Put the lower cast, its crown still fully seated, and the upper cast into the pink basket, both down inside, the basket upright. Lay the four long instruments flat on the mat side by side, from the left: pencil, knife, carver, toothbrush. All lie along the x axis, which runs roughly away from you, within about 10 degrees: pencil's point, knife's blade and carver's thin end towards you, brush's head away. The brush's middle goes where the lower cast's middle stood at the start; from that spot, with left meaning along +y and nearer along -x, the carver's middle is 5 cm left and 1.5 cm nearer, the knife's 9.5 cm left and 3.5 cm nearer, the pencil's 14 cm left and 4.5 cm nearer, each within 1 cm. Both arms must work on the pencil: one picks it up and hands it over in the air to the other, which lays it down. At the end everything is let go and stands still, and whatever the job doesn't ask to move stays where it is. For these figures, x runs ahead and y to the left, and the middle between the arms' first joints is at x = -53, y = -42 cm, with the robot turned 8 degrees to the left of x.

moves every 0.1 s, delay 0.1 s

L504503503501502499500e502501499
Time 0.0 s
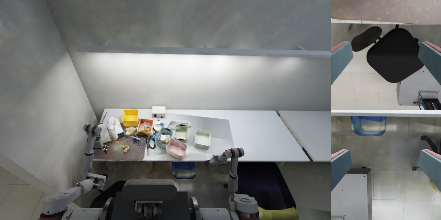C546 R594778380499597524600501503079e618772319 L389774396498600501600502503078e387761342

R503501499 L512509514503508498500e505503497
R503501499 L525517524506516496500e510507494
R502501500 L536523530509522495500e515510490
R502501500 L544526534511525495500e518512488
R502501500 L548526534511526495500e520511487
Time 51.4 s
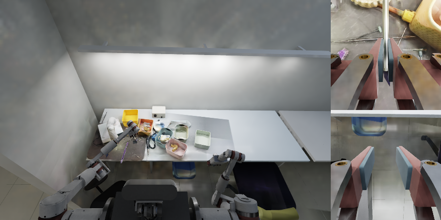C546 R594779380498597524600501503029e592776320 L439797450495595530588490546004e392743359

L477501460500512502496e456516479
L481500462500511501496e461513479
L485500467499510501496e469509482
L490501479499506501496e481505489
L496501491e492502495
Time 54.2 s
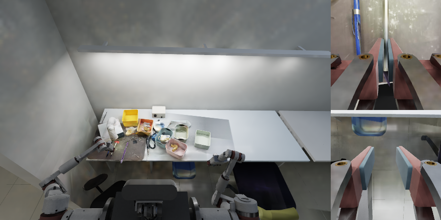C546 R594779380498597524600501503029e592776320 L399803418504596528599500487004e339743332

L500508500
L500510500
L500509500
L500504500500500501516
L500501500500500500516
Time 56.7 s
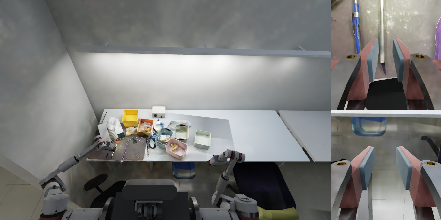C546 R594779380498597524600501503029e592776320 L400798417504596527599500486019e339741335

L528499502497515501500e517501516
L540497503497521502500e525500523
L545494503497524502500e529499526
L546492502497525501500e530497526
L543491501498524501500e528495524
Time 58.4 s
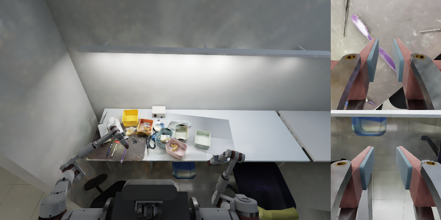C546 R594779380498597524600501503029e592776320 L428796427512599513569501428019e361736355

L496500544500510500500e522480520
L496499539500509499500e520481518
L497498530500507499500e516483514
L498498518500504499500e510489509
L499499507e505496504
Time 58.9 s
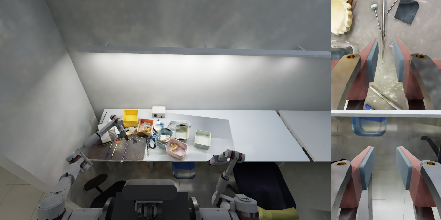C546 R594779380498597524600501503029e592776320 L426797446515598510556500417019e369728363

hold
hold
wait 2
L500506499
L500512499
L500514498500501500500
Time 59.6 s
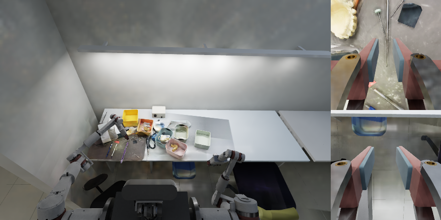C546 R594779380498597524600501503029e592776320 L426797448515598510555500417019e370727364

L500510498
L499510498
L499513499
L500509499
L500507499
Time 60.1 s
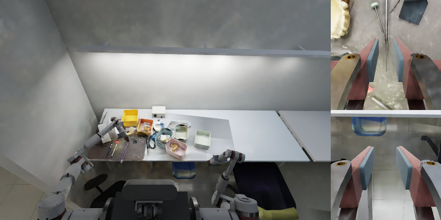C546 R594779380498597524600501503029e592776320 L426803447516598510554500416019e371730363

L500509499
L500511500
L500513499
L500509498499501501481
L500503498499501501481
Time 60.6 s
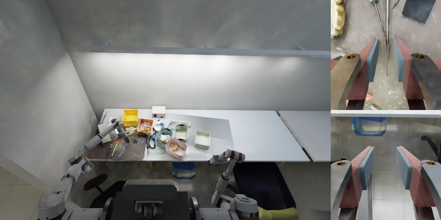C546 R594779380498597524600501503029e592776320 L426807447515598510554500416015e371731362

L499501500500500500490
L500502499
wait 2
L500494500
L500488500
L500486500
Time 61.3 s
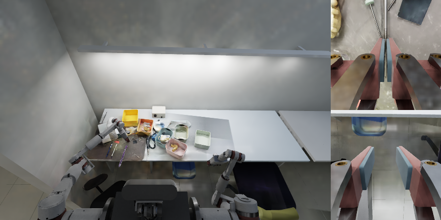C546 R594779380498597524600501503029e592776320 L427807446515598509553500415002e372731362

L500487500
L500487501
L500486501
L500485501
L500485501
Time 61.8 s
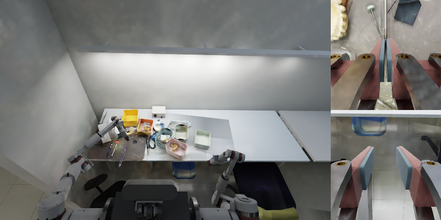C546 R594779380498597524600501503029e592776320 L427800446515598509553500415002e371729363

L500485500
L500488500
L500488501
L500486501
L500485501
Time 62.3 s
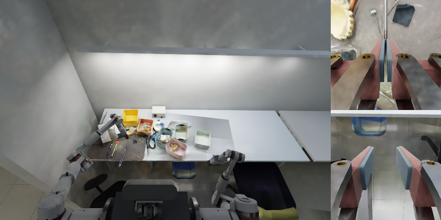C546 R594779380498597524600501503029e592776320 L427793446515598509553500415002e370726364

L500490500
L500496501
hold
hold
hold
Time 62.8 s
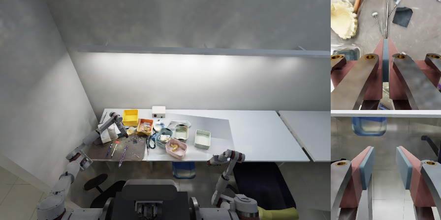C546 R594779380498597524600501503029e592776320 L427790446515598509553500415000e370724365

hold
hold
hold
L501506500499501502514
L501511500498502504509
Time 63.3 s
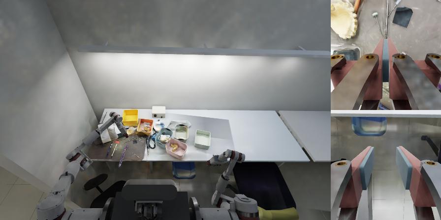C546 R594779380498597524600501503029e592776320 L426790446515598509553500415000e370724365

L502512499498502504508
L502510499498502503500
L501509499498502503500
L501508500499501503506
L502508500499501502506
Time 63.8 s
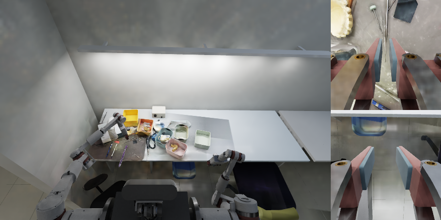C546 R594779380498597524600501503029e592776320 L426796446509599505551500414010e375724367

L501508500498501502500e512505501
L501507500e512505501
L503506499499501501500
L501506499
L501505500499501502500
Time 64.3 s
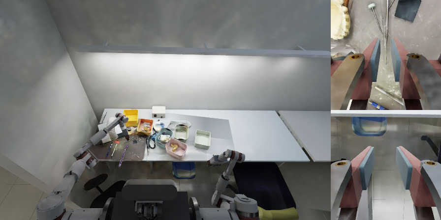C546 R594779380498597524600501503029e592776320 L426799446506600503550500413014e380724368

L500504500
L501503500
L500503500
L500503500
L500503500e505505499
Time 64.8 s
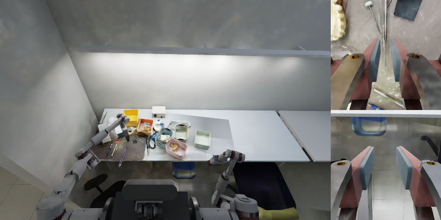C546 R594779380498597524600501503029e592776320 L427801446504600502549500413014e381725368

L500503500e505506499
L501503499
L500502499
L500503499
L500503500
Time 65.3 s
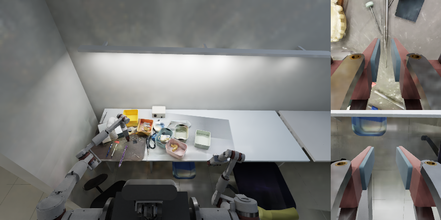C546 R594779380498597524600501503029e592776320 L427802446504600503549500413014e382726367

L500503500
L500503500
L500503500
L500503500
L500503499
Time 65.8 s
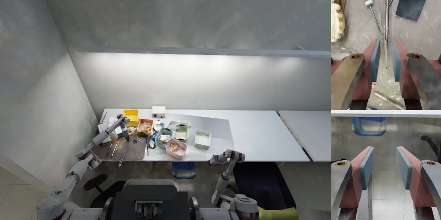C546 R594779380498597524600501503029e592776320 L426803447504600502549500413014e383727367

L500502499
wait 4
L501502500
L501504500
L501504500
L500503500
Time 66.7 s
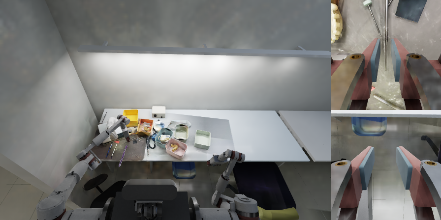C546 R594779380498597524600501503029e592776320 L427805446504600502549500413014e383727367

L500503500
L501503499
L500503499
L500502500
hold
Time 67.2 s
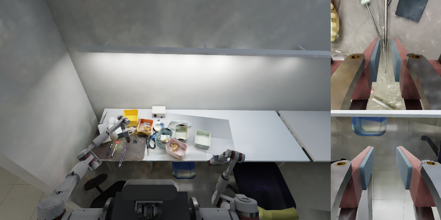C546 R594779380498597524600501503029e592776320 L427806446504600502549500413014e383728367

L500502500
L500502500
L500502499
L500503500
L500503500
L500502500
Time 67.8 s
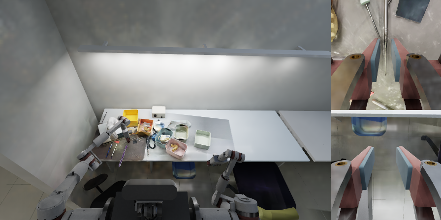C546 R594779380498597524600501503029e592776320 L427807446504600502549500413014e383728367

L500502500
L500502500
L501501499500500500486
L501501499500500500485
L500501500500500500492
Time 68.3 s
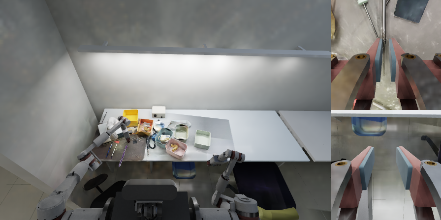C546 R594779380498597524600501503029e592776320 L428807446504600502549500413006e384728367

L499502499
hold
hold
hold
hold
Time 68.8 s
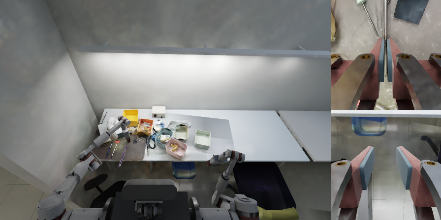C546 R594779380498597524600501503029e592776320 L428808446504600502549500413003e384728367

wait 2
L500494500
L500488500
L500485501
L500490501
L500490501
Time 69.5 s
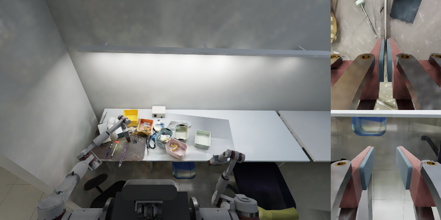C546 R594779380498597524600501503029e592776320 L428805445504600502548500412003e383728367

L500488500
L500487501
L500493501
L500498501
hold
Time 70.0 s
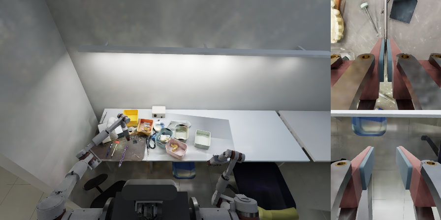C546 R594779380498597524600501503029e592776320 L428800445504600502548500412003e383726367

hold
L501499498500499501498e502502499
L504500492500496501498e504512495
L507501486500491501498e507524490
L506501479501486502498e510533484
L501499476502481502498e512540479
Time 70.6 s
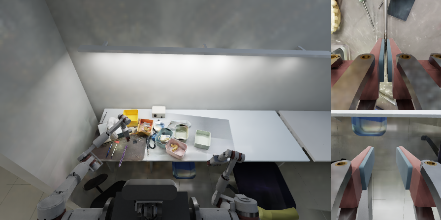C546 R594779380498597524600501503029e592776320 L428799442501600503557502418003e384733364

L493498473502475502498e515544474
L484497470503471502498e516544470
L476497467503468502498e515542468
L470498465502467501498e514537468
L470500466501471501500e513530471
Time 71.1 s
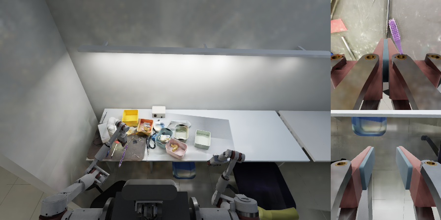C546 R594779380498597524600501503029e592776320 L419796427493600507591509459000e391753351

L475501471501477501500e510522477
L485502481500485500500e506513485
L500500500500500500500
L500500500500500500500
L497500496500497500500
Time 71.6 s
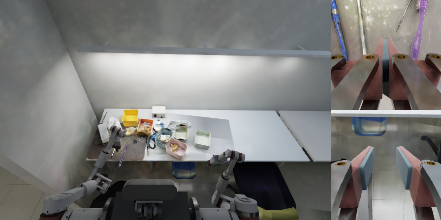C546 R594779380498597524600501503029e592776320 L411797417490599505598511485000e395762343

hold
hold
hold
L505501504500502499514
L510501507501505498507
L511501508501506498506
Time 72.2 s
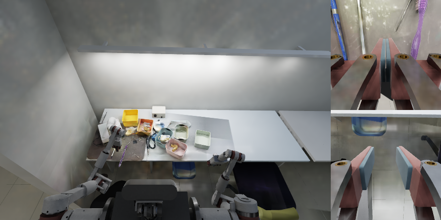C546 R594779380498597524600501503029e592776320 L411797417491599505598510485005e395762343

L510501508501505499500
L510501509501505499505
L511501509501506498505
L510501510501506498500
L510502510500505498500
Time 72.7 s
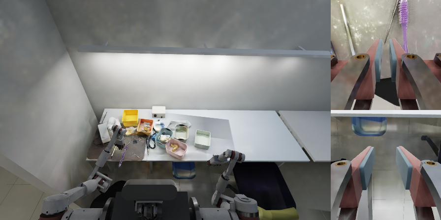C546 R594779380498597524600501503029e592776320 L417798422495600508596507475009e396760344

L511501510500505498500
L510501510501506498500
L506500506501504499500
L504501507501503499500
L505501511501504499500
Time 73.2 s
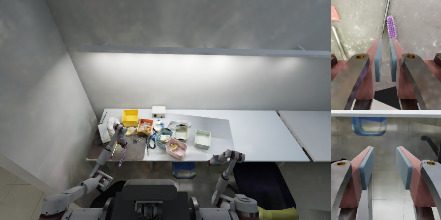C546 R594779380498597524600501503029e592776320 L422799427499600509594504466009e397758346

L504501511500504499500
L503501510500504499500
L503501509501504499500
L503500508501503499500
L502500507501503499500
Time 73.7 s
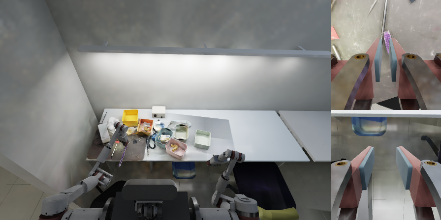C546 R594779380498597524600501503029e592776320 L424799432502599510591503459009e396756349

L502501507500503499500
L502501506500502499500
L502500505501502499500
L502500505500502499506
L501500505500502500506
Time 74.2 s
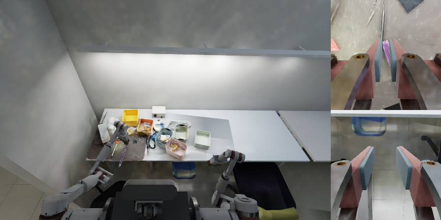C546 R594779380498597524600501503029e592776320 L426800435504599511589501455010e396754350

L501500505
L501500503500502499500
L501500503
L501500503
L501500503501501500500
